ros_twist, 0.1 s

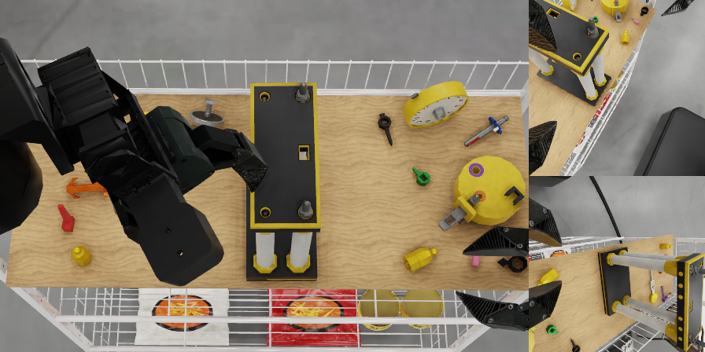R 460 -188 142, 24 73 -64, 97 -22 12, 41. L 499 79 233, 1 -33 -94, -48 83 -29, 78. Camera 238 30 1025, 35 0 -94, 1 -100 0

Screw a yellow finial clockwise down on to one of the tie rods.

right_twist: {linear: {x: 0.051, y: 0.006, z: -0.047}, angular: {x: -0.36, y: 0.06, z: 0.49}}
right_gripper: {position: 0.041}
left_twist: {linear: {x: -0.043, y: 0.076, z: -0.031}, angular: {x: -0.43, y: 0.16, z: 0.57}}
left_gripper: {position: 0.078}
